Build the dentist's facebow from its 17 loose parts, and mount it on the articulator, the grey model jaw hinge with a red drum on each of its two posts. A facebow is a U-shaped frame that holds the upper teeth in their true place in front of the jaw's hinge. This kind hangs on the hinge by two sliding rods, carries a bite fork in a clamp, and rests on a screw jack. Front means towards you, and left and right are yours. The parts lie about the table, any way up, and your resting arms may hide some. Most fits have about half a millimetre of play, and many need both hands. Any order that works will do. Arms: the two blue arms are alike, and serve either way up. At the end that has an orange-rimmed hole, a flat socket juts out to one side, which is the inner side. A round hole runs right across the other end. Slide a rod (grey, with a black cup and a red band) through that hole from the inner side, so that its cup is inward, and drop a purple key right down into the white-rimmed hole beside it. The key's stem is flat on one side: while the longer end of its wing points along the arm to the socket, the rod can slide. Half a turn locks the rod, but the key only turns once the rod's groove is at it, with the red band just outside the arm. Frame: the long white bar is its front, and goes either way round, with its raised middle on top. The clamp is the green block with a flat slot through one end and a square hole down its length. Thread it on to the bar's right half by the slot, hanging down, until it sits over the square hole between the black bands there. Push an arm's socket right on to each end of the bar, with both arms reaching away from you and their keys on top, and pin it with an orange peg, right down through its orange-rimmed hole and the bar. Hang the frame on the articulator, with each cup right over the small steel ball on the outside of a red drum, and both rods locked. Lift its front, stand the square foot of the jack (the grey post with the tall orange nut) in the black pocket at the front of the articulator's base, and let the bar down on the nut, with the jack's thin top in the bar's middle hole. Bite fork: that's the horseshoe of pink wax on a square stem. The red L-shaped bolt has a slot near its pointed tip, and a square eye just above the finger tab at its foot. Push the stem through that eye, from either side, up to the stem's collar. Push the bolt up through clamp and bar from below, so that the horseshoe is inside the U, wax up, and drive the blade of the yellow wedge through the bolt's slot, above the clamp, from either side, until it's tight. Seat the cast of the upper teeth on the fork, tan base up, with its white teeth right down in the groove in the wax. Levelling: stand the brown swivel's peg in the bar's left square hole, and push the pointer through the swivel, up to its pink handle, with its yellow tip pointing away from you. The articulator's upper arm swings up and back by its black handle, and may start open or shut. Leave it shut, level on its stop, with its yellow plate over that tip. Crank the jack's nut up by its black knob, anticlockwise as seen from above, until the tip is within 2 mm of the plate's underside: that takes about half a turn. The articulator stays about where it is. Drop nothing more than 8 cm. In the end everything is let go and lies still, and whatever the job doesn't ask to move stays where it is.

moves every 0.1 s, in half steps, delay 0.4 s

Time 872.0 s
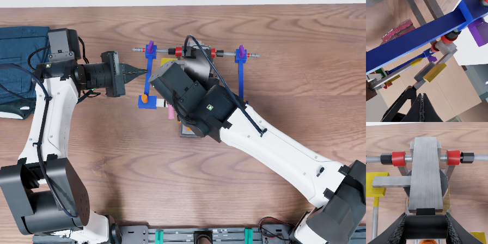C571 R505668334505559581600501494032 L477665341587537533487451586000

R521502487516504499490
R520500489514504499490
R520496491511504498490
R520494491506504499490
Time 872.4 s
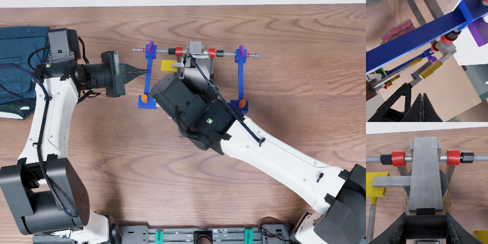C571 R505671333505551586600501494032 L477665341587537533487451586000

R520492491
R520492491
R509498496502502498490
R500504500500500500490
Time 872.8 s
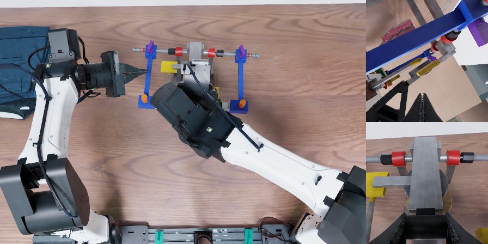C571 R505672333505548588600501494032 L477665341587537533487451586000

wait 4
R511500494506502499490
R520500489514504499490
R520502489516504499490
R520502489514504499490
R520500489513504498490
R520500489511504498490
R520500491510504500490
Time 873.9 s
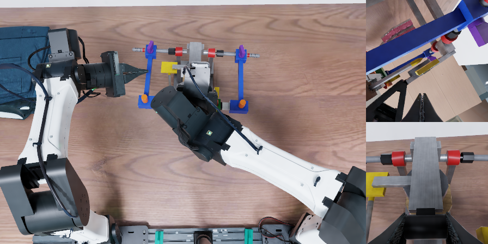C571 R505673332505543590600501494032 L477665341587537533487451586000

R520500491508504499490
R520500489506504499490
R520500491
R520500491
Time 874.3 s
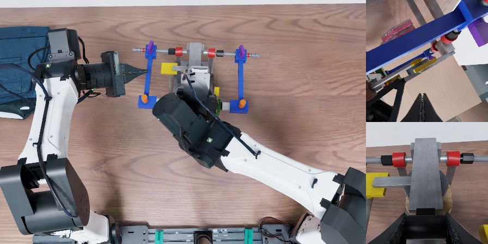C571 R505674332505538592600501494032 L477665341587537533487451586000

R520500491
R509506494500502500490
R498510498496500499490
R500510498
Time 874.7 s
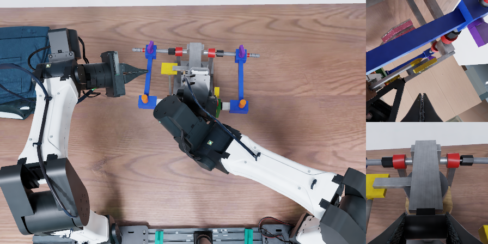C571 R505674332505537593600501494032 L477665341587537533487451586000

R500508498
R500508498
R500508498
R498508498
R498508498
R498508500
R498506500
R498508500
R498508500
R498508500
R498508498
R498508498
R498506500
R498506500
R498506500
R498506500500500500514
R498506500500500500511
R498506500498500500507
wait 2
R496494501
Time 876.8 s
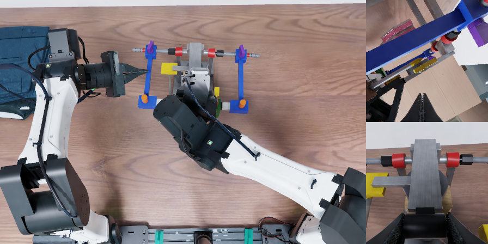C571 R506675332505538592600500494043 L477665341587537533487451586000

R496494501
R496494501
R496494501
R496494501
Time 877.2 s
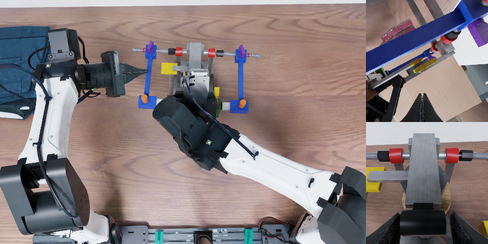C571 R506676332506539592600499494043 L477665341587537533487451586000

R496494501
R496494501
R496494501
R498494502
R498494502
R498494500
R498494500
R498494500
R498494500
R503472494501500508500
R506450489498502514500
R509462494490504508500
R510476502486506508500
R508478499484504507500
R505482495484502507500
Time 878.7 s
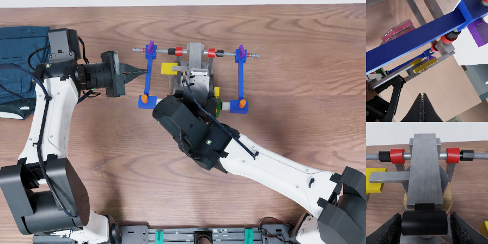C571 R506675332506541591600499494043 L477665341587537533487451586000

R498476487485500505500
R492472478487498506500
R497450473492498509500
R504434468496498511500
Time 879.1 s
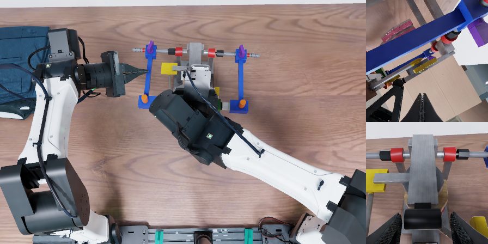C571 R506671329506548587600500493043 L477665341587537533487451586000

R516448458497494506500
R529462452498490502500
R561472454504484501493
R589488455507480497493
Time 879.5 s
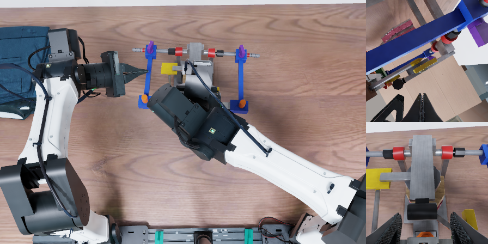C571 R506665326506555584600500494043 L477665341587537533487451586000

R612506455507474493491
R623516459506468489494
R631536463506464487493
R628548464505460485495
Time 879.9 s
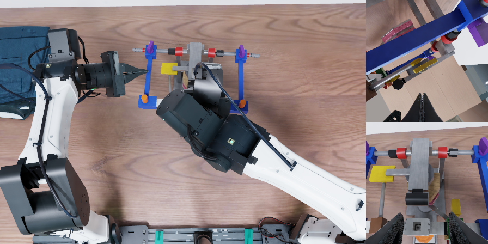C571 R512659319497553585600505500036 L477665341587537533487451586000

R616562468503458482493
R596566473503456484495
R573570477501456486495
R558570480500454488500
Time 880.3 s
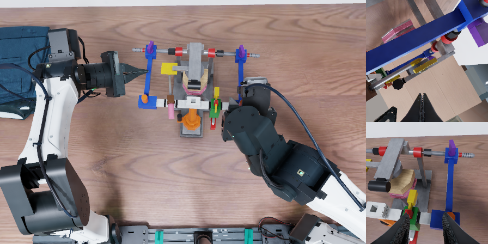C571 R535660314487546588599508511027 L477665341587537533487451586000

R546570484500454490500
R540568483501456494500
R531570485501458496500
R525570486502460498500
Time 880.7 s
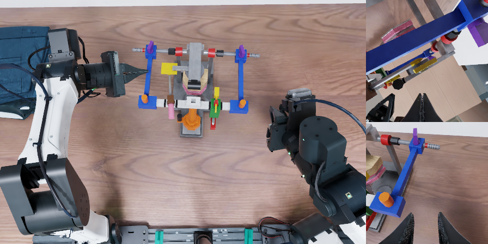C571 R555667312481544588598504520020 L477665341587537533487451586000

R514562488502464500500
R508556489502468500500
R496542487502474500500
R488528486502480500500
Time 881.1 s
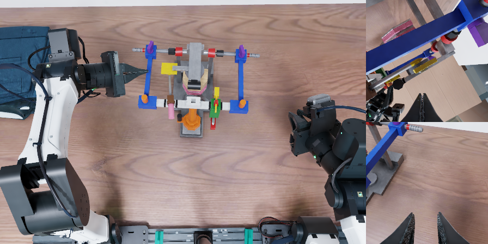C571 R567675312472543586595502530020 L477665341587537533487451586000

R482506489504484499500
R483490495506486499500
R487490496504490499500
R491492496504492499500
